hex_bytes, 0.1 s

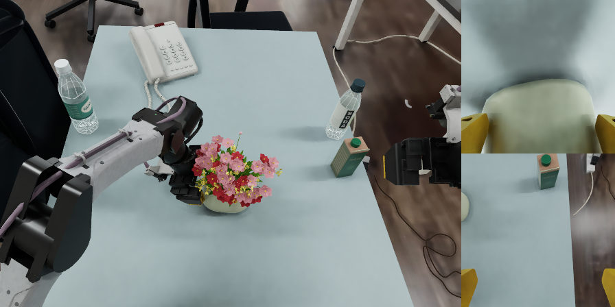R 336 414 291, -1 88 47, 100 0 2, 94. L -12 696 422, 45 89 4, 20 -15 97, 77. Camera 737, 6 81 59, 100 -7 0

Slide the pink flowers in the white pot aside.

80080080080080080000079B8018378008008002FF
